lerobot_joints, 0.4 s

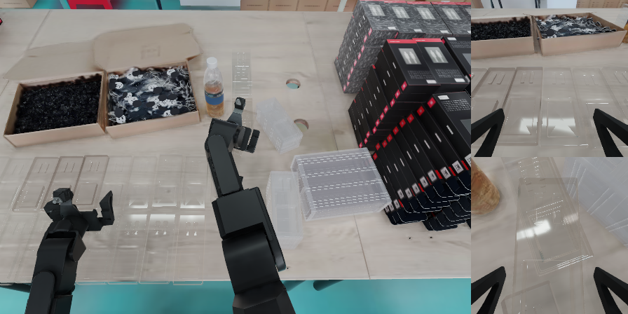R joints -46 -5 17 -47 -7 -35 58, 654 -156 61, 54 -20 -82, -34 -94 0, 98. L joints -4 -5 2 105 5 0 -33, 448 233 84, 93 1 -36, 1 -100 -1, 99. Camera 137 -130 764, 53 -2 -85, -2 -100 2
{"right_j1.pos": -45.7, "right_j2.pos": -5.0, "right_j3.pos": 16.9, "right_j4.pos": -46.7, "right_j5.pos": -7.0, "right_j6.pos": -35.2, "right_j7.pos": 57.7, "right_grip.pos": 98, "left_j1.pos": -3.6, "left_j2.pos": -5.2, "left_j3.pos": 1.6, "left_j4.pos": 105.1, "left_j5.pos": 4.7, "left_j6.pos": 0.3, "left_j7.pos": -32.5, "left_grip.pos": 99}

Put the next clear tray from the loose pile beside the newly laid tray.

{"right_j1.pos": -45.7, "right_j2.pos": -4.9, "right_j3.pos": 17.0, "right_j4.pos": -47.0, "right_j5.pos": -6.8, "right_j6.pos": -35.2, "right_j7.pos": 58.0, "right_grip.pos": 59, "left_j1.pos": -3.7, "left_j2.pos": -5.4, "left_j3.pos": 1.8, "left_j4.pos": 104.8, "left_j5.pos": 4.9, "left_j6.pos": 0.2, "left_j7.pos": -32.2, "left_grip.pos": 99}
